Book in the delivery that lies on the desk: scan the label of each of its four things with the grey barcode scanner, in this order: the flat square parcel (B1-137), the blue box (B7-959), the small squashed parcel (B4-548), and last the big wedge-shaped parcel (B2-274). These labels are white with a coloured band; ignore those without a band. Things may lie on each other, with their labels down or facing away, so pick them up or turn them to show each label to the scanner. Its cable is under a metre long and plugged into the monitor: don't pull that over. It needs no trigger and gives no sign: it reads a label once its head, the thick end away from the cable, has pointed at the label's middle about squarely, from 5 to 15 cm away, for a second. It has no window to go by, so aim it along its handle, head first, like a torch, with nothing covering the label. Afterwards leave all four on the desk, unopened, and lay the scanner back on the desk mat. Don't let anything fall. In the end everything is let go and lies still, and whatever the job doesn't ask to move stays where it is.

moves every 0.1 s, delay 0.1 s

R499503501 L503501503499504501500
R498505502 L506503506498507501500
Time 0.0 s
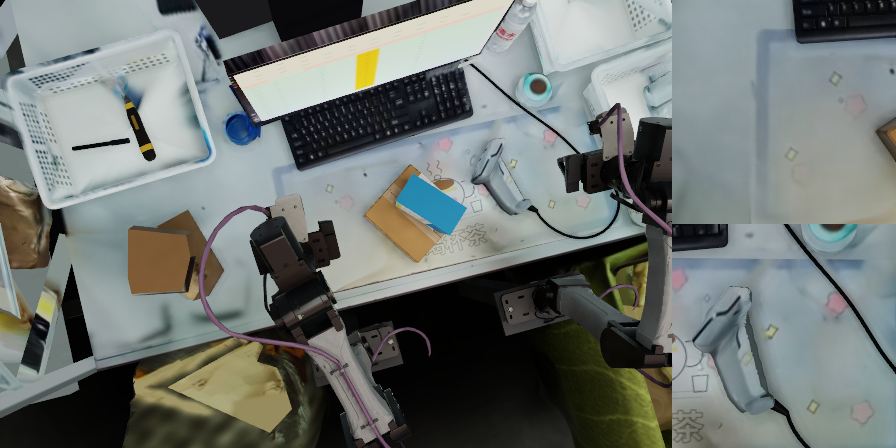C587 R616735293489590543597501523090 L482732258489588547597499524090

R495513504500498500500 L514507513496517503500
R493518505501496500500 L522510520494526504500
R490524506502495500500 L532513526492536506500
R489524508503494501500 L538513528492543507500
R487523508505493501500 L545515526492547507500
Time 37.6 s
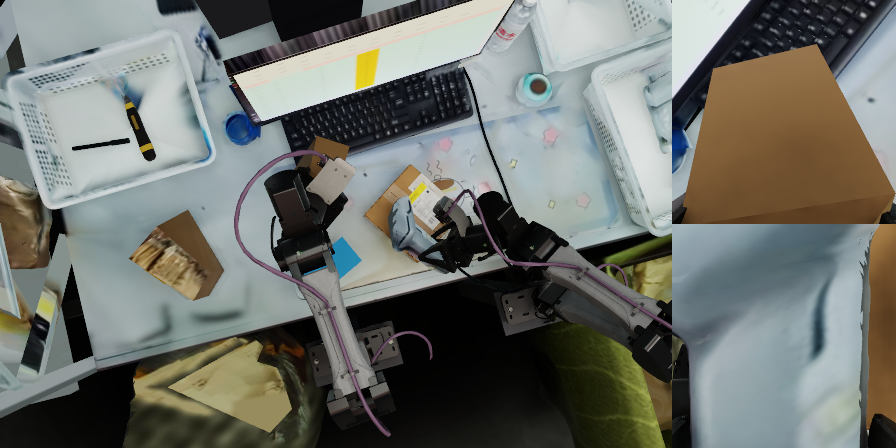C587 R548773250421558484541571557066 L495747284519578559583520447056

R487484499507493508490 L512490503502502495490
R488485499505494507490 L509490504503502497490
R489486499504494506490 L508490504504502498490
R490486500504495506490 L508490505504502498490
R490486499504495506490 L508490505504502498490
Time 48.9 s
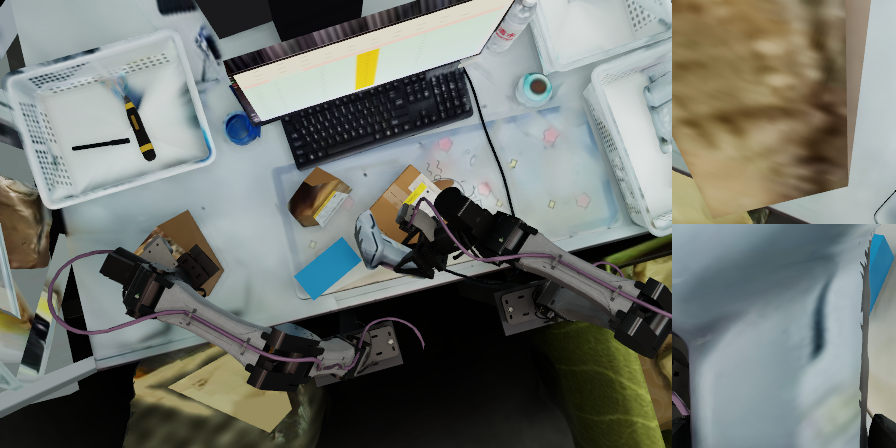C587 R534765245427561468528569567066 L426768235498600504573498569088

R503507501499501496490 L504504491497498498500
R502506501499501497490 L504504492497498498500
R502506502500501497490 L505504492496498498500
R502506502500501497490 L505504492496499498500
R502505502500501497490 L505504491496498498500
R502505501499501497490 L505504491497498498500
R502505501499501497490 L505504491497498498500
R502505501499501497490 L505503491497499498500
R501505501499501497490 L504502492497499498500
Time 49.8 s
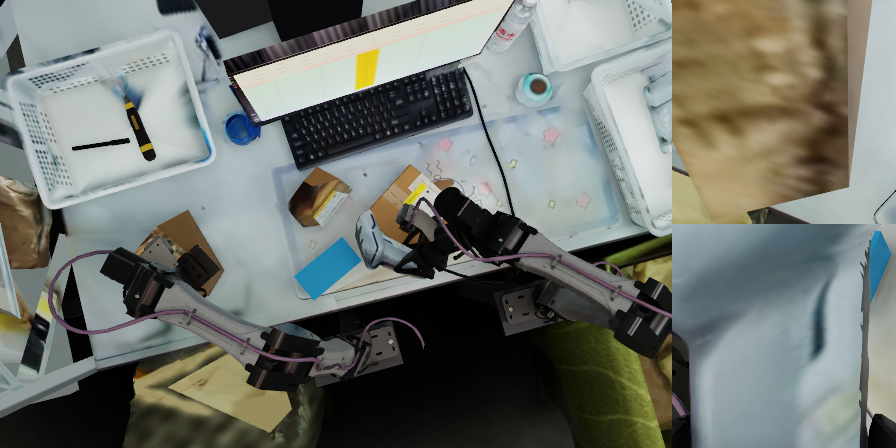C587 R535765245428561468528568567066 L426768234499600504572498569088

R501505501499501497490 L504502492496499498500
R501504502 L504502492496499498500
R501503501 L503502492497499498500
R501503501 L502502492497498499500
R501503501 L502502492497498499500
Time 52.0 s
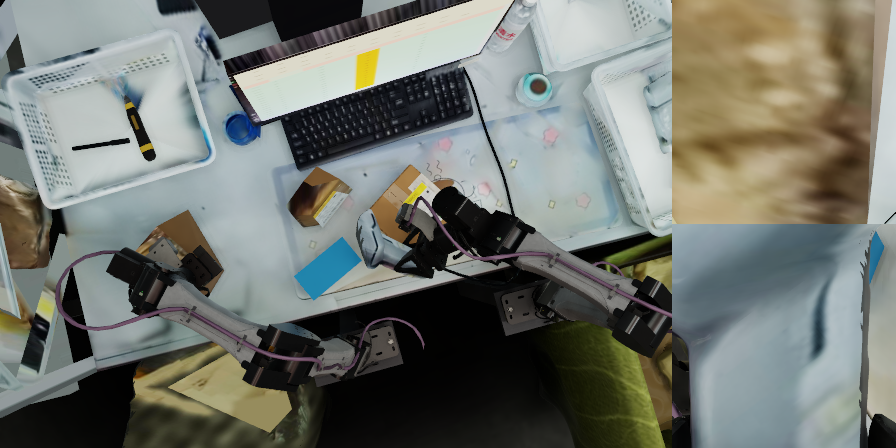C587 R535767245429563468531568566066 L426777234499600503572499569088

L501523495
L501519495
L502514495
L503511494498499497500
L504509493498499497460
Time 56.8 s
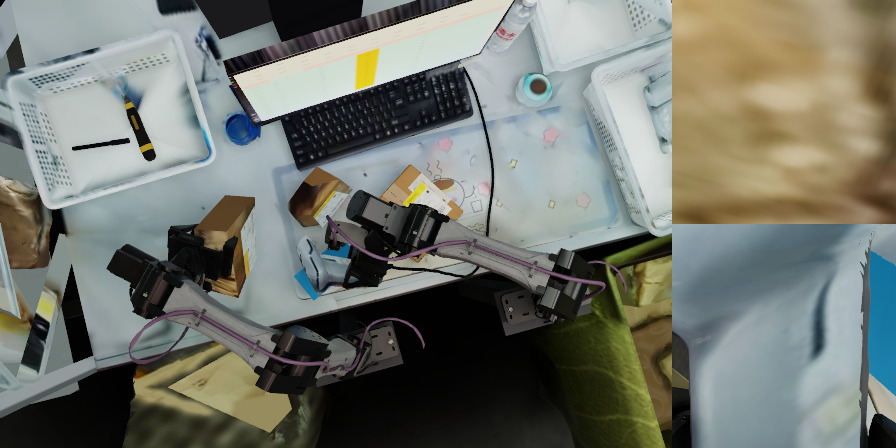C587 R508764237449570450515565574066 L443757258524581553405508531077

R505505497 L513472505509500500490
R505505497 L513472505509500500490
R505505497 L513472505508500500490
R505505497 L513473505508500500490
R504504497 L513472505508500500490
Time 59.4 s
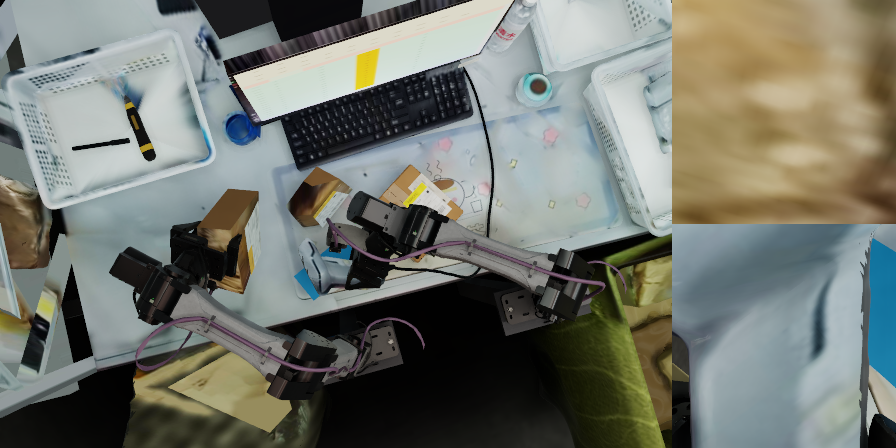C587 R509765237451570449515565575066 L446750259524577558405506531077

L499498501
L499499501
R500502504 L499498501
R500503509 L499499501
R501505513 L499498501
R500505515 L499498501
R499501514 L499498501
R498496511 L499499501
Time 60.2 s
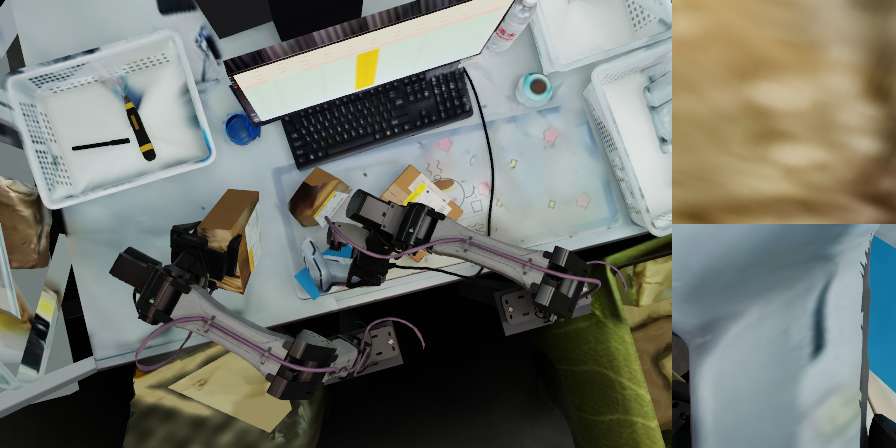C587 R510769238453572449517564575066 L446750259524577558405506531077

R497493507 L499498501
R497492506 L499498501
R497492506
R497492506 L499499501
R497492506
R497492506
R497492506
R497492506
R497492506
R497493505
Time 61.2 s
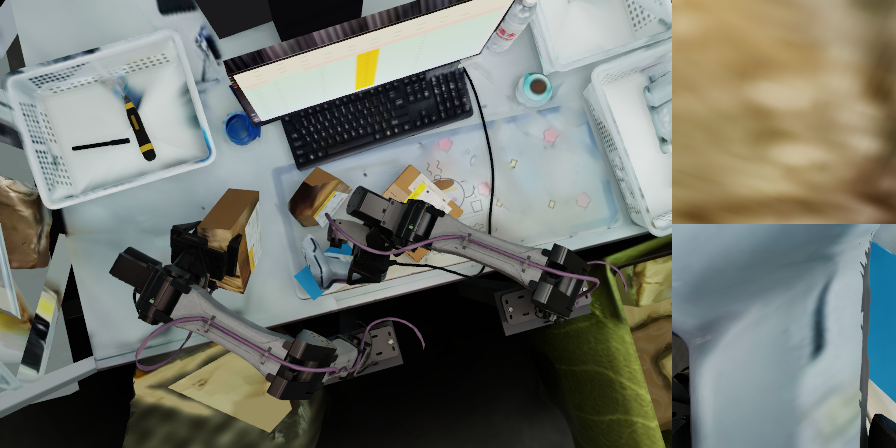C587 R510768239452572449516564575066 L446750259524577559405506531077

R498495503
R499497500
R499498499
R499498499
R499498499
R499498499
R499498499
R499498499
R499498499
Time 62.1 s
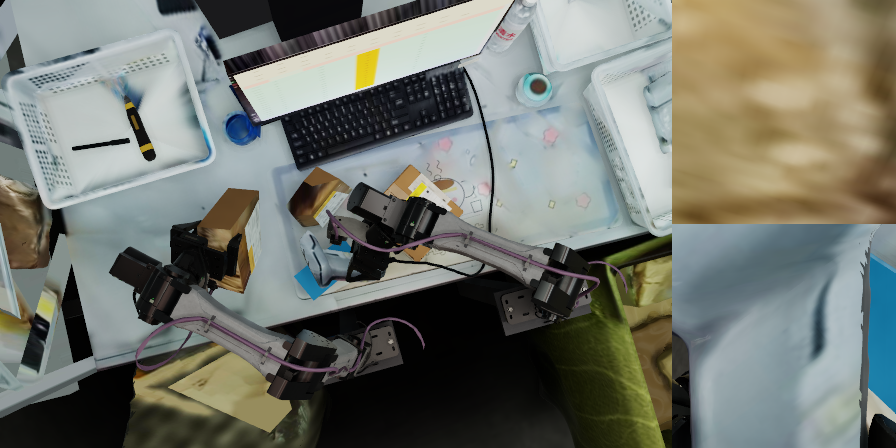C587 R510767240451571449515564575066 L446750259524577559405506531077

hold
hold
hold
hold
hold
hold
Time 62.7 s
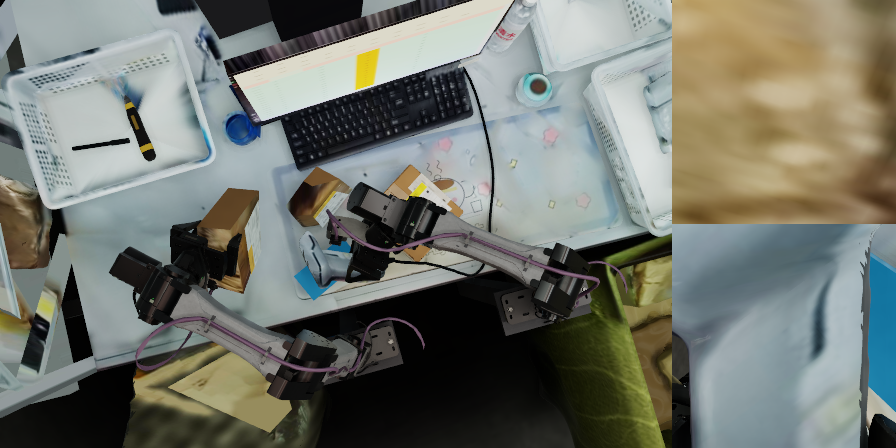C587 R509767240451571449515565575066 L446750259524577559405506531077

hold
hold
hold
hold
hold
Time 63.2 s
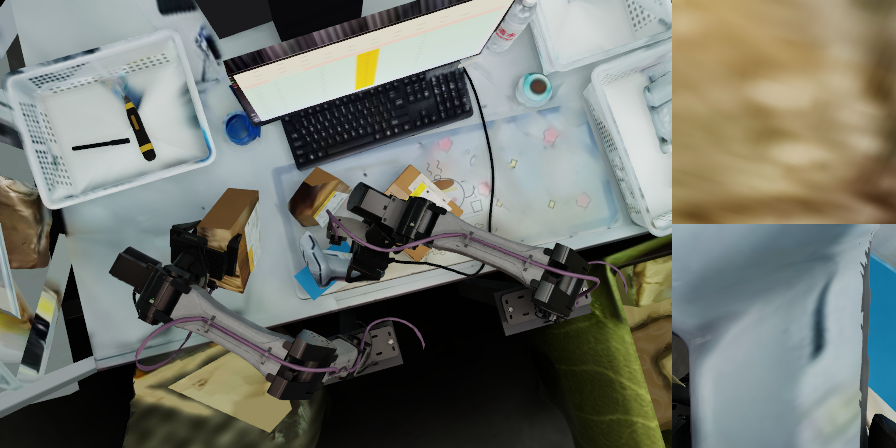C587 R509767240451571449515565575066 L446750259524577559405506531077

hold
R505500505501501500490 L498504499496501502490
R510500510503503500490 L496509499493502504490
R526500523507508499490 L494518500485504508490
R541499532511511499490 L492530500477507510490
R558496541516516500490 L490542500470509514490
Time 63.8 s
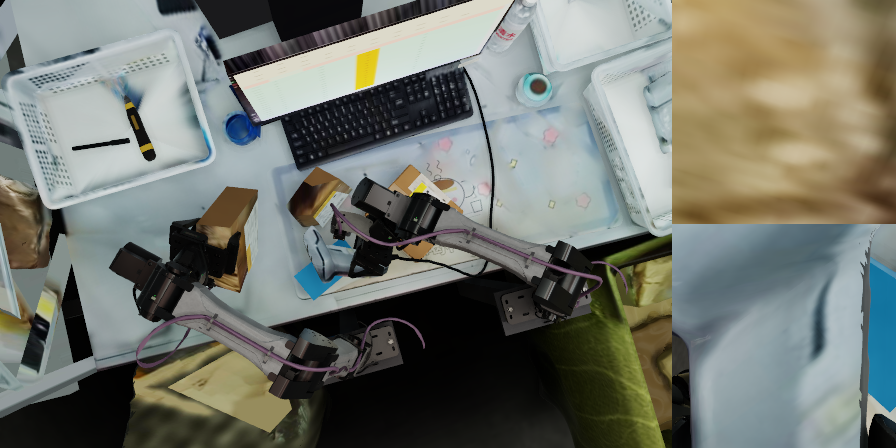C587 R516770245451573452522564574066 L446749261521581554406501535077

R565492547521518502490 L487552499465509516490
R570498547524519501490 L487557495462509518490
R570506546525520499490 L485556493462509520490
R570517544525520496490 L484551492464508522490
R571523544524520494490 L482546490467507523490
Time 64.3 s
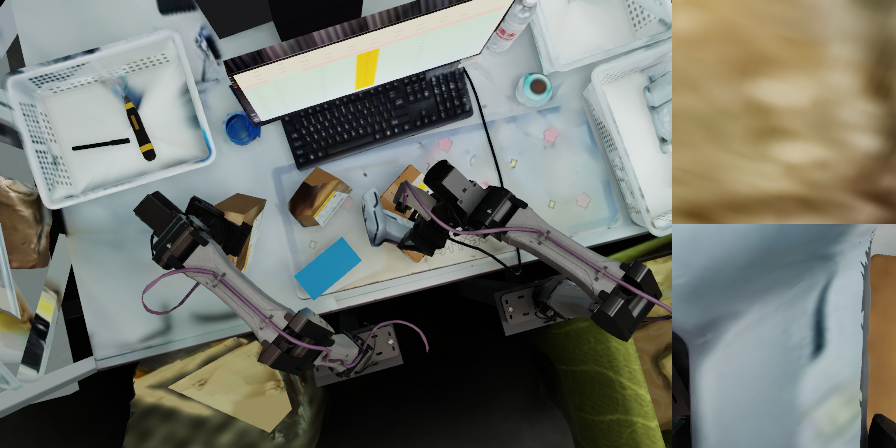C587 R547771262443581485545546577066 L448765267510597520414499551076

R571527544524521492490 L483542489471505521490
R571528545525521491490 L486541487473504518490
R570529546524521490490 L487541484475502515490
R570529547524521489490 L488540483477502514490
R571529546523520487490 L488536482479502513490
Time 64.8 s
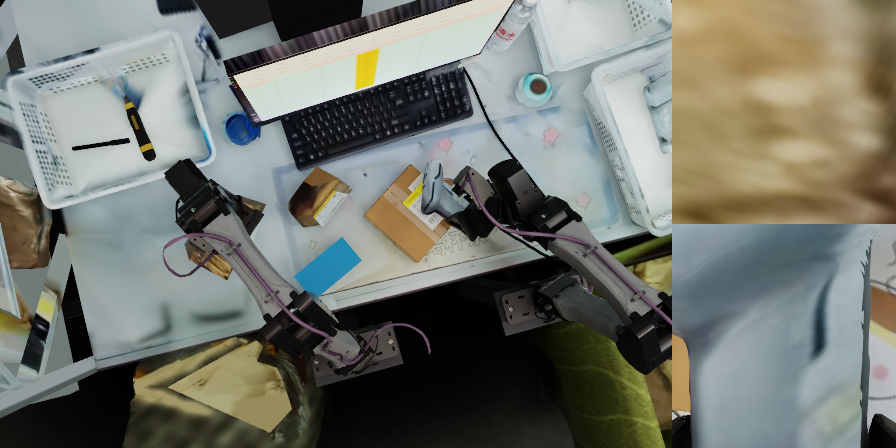C587 R573783274452587514568527568066 L449773271500600507417496556076

R572528544522520485490 L488533482480502513490
R566525537519517485490 L487529482481501512490
R560523531518515485490 L486526481482501512490
R543521523515510488490 L485522479482501511490
R529521517512507491490 L485520477483500510490
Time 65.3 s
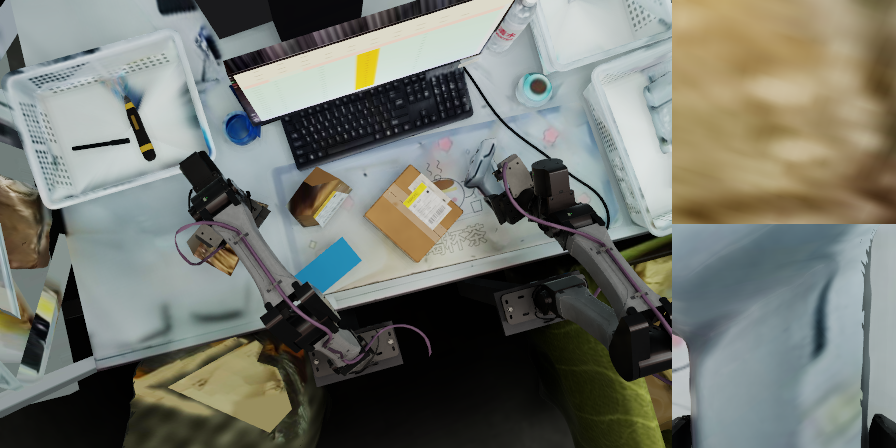C587 R598796285472589536585505553066 L450777272496600503418495558076

R516520513509504494490 L485518476483500509514
R510521511508503495490 L485518476483500509514
R508520508507503496490 L486518476483501509512
R508518507507503497490 L488518477484501507500
R507512507506503497490 L489518478485501506500
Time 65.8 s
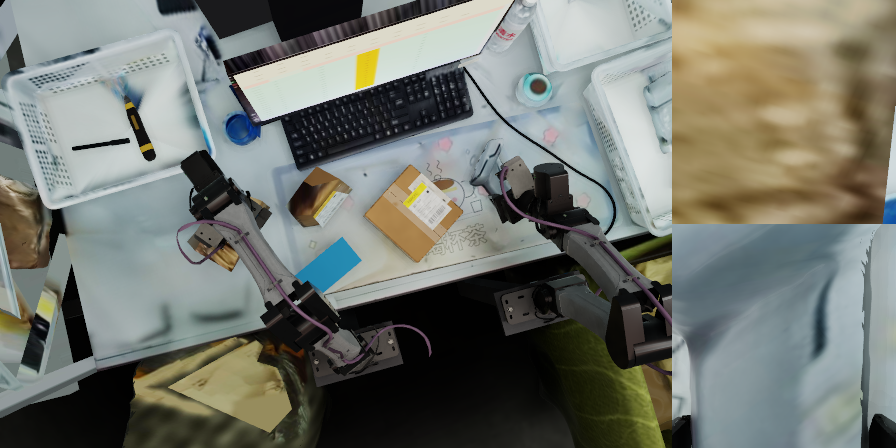C587 R599803286474588538585503553066 L449777272493600502418493557089

R507508506506503497490 L490518478485500506500
R508507502504503497490 L490515478485501506500
R508506500503503496490 L489512479485501506500
R508505500502503496524 L492502481486501505500
R508505499502504496524 L494492484487501503500
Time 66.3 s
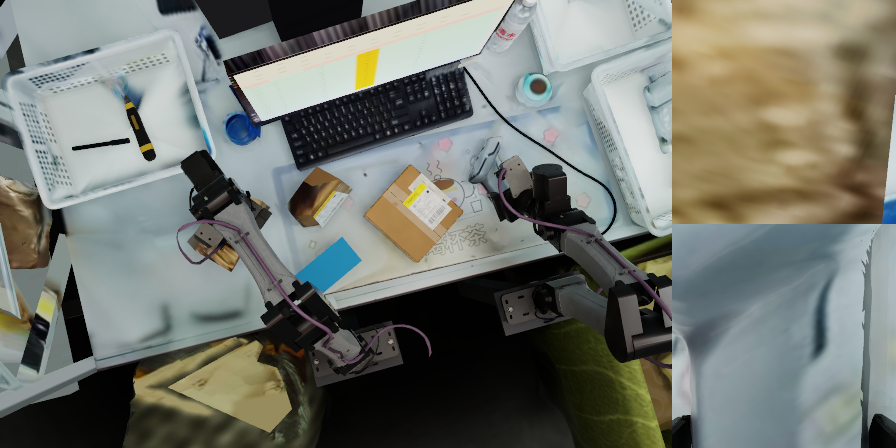C587 R599804288473587542585501553078 L449775272493600502418493557089

R508505499502504496521 L498482485490501502500
R509506498501504496500 L502477486492501500500
R509507496500504496500 L510474479495501500500
R509507495500503496500 L515467474498501501500
R509504496500503496500 L513464468499500505500
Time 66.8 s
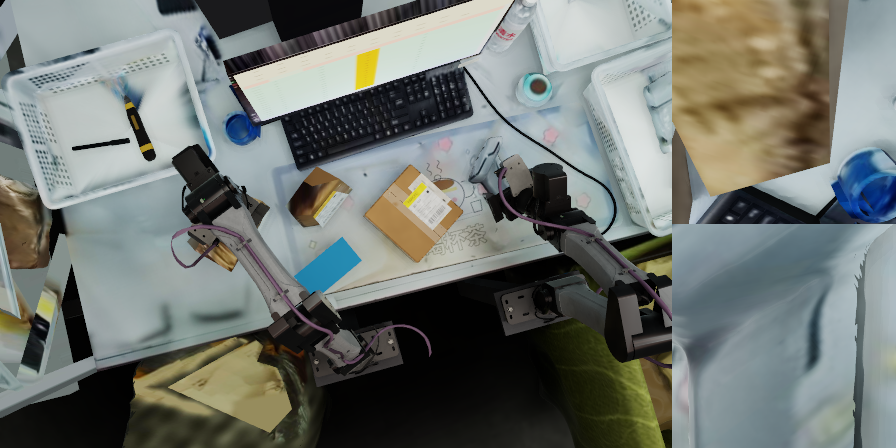C587 R599804288473586543585500553089 L451760273493599511419488557089

R509501496499503496500 L509465466500500508500
R508491496499503496500 L503482468496499508500
R507481497499503497500 L499500473492499506500
R507466498500503497500 L494517479488499504500
R508459495498503497500 L490525484486499502500
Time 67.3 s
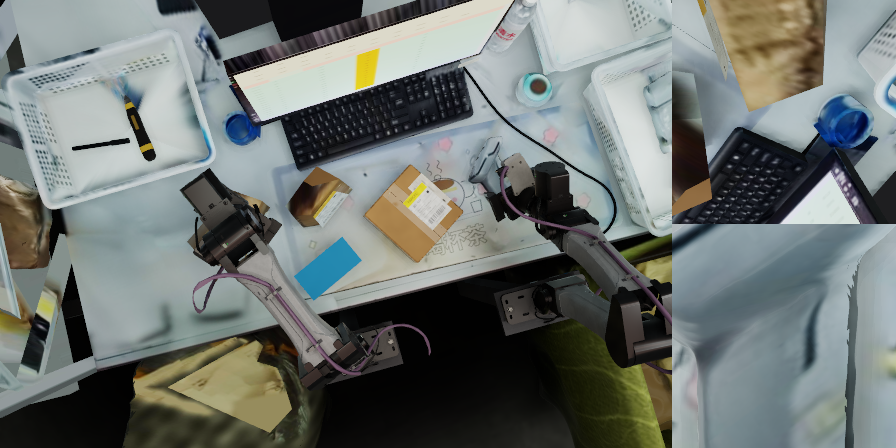C587 R599797290472585544585500553089 L457742267486596524420474555089

R512454488496503497500 L489526485486499502500
R515453481493502497500 L489523486487499503500
R517457474492502497500 L489523486487499503500
R517463470492502497500 L489524486487499503500
R515478469491501496500 L489524486487499503500
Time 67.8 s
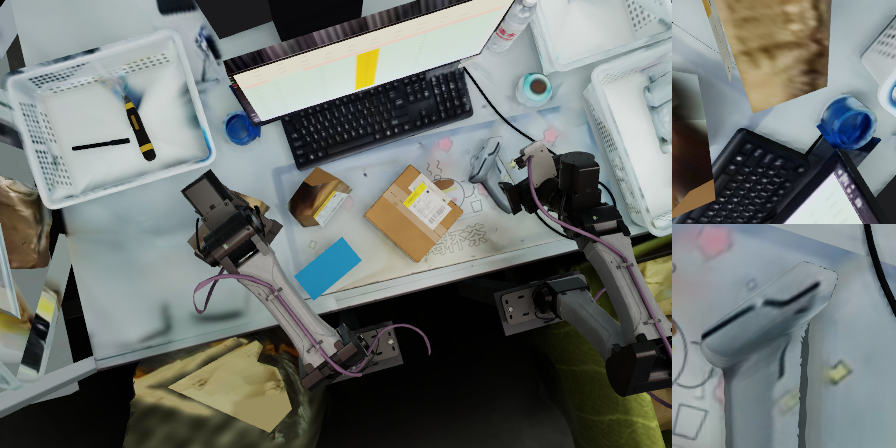C587 R602772289472583547585499552089 L457743267486596523420475555089

R513489472491501496500 L489523486487499503500
R510500479492502496500 L488522487487499503500
R508505485494502497500 L488522487488499503500
R507505490497502497500 L488522487488499503500
R506503493498502497500 L488522487488499503500
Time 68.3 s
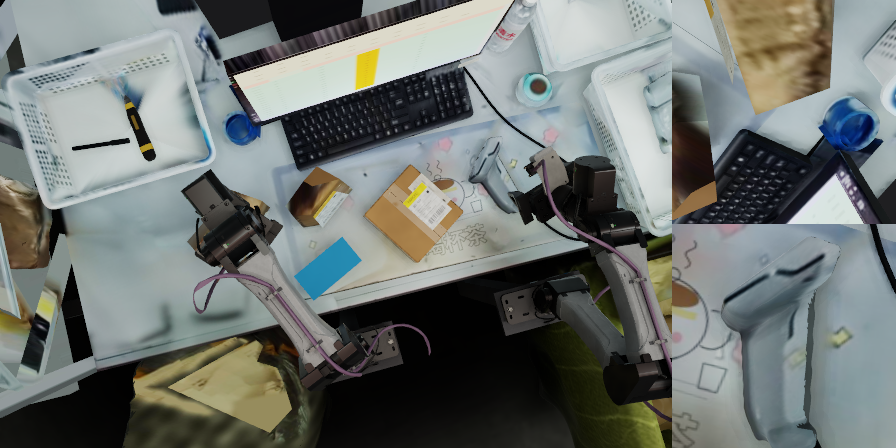C587 R603770284472587541585502553089 L457743267486596523420476555089

R506502495499503497500 L488522487487499503500
R506502496500503498500 L488522487487499503500
R506501496500503498500 L488519488488499503500
R506501497500503498500 L488519488489498503500
R506502497500503498500 L488519488489498503500
R506502497500503497500 L488519488489498503500
R506502497500503497500 L488518488489498504500
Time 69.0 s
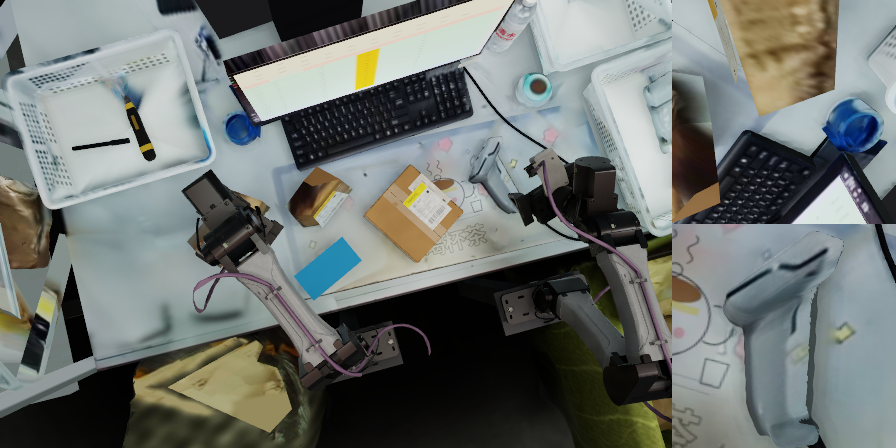C587 R603770284472587541585502553089 L458744266487597522420477556089

R506502497500503497500 L488518488489498504500
R506502497500503497500 L488515490490499504500
R506502497500503497500 L489513492491499504500
R506503497500503497500 L489512492492499503500
R505504497499502498500 L489512493492499503500
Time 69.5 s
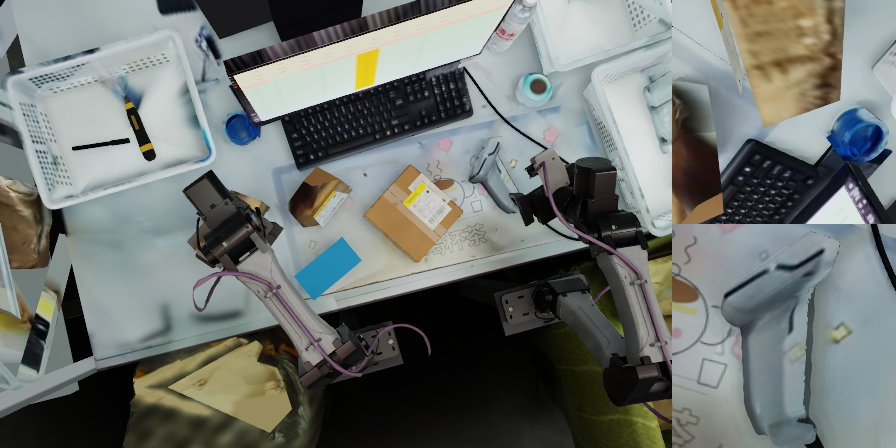C587 R604769284473586543585500553089 L457745265487597520420478556089

R503505497 L489512493492499503500
R502505497 L490512493492499503500
R502505497 L490512493492499503500
R502505497 L490512493492499503500
R502505497 L490512493492499503500
R502505498 L490512493492499503500
R502505498 L491512494493499503500
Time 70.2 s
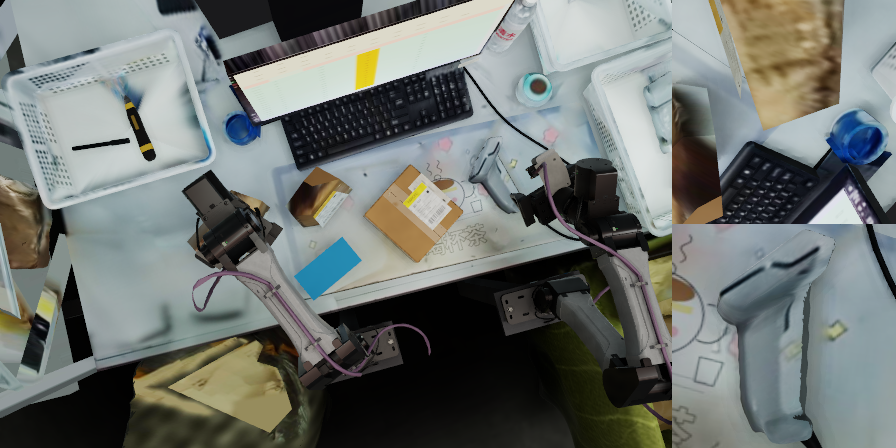C587 R604769284474587543585500552089 L456746265486597518420478556089

R502504498 L493509495494499502500
R501505498 L496505496496500501500
R501505498 L497502498
R501505498 L497501498
R501505498 L498500498
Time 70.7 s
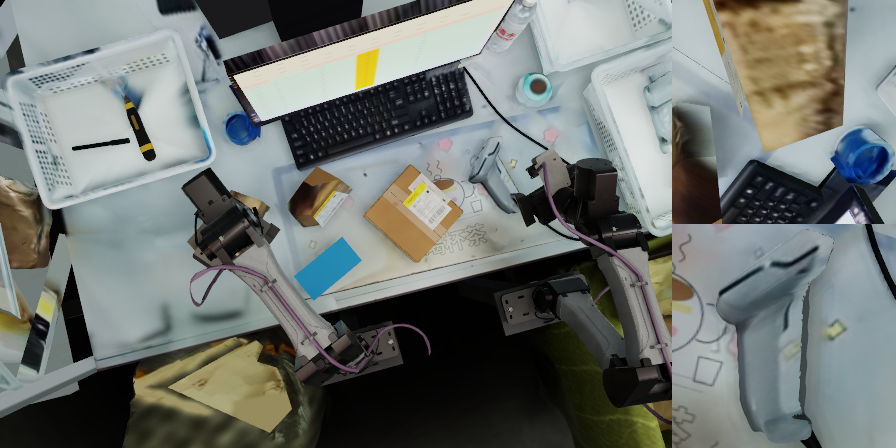C587 R604769284474587543585500552089 L455748264485598514420480557089

R501504498 L498500498
R501504498 L498500499
R501503498 L498500499
R501503498 L498500499
R501503498 L498500499
R501503498 L498500499
R500503498 L498500499
R500503498
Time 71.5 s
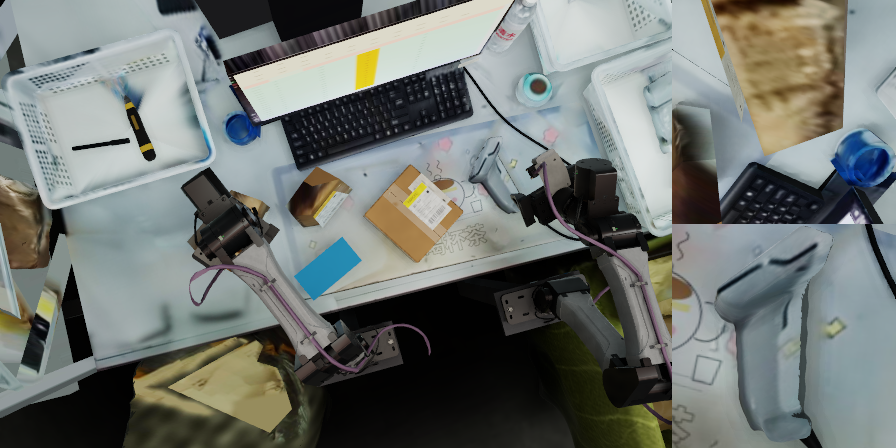C587 R604770284475587542585500552089 L455749264485598513420480557089

R500503499
R501502499
R500502499
hold
hold
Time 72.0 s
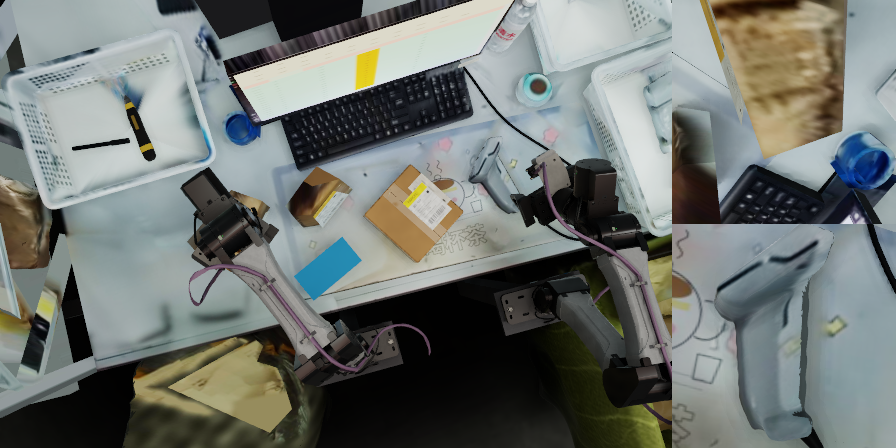C587 R604770283475587542586500552089 L455749264484598513420480557089

hold
hold
hold
hold
hold
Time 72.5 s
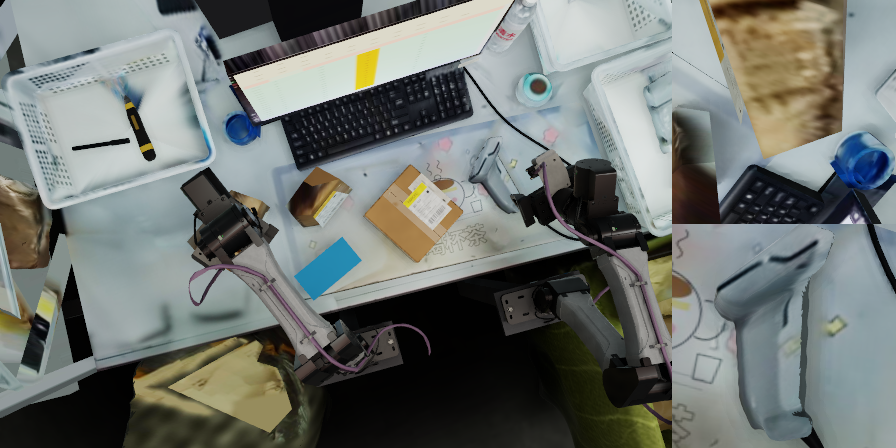C587 R604770283475587542586500552089 L455749264484598513420480557089

done
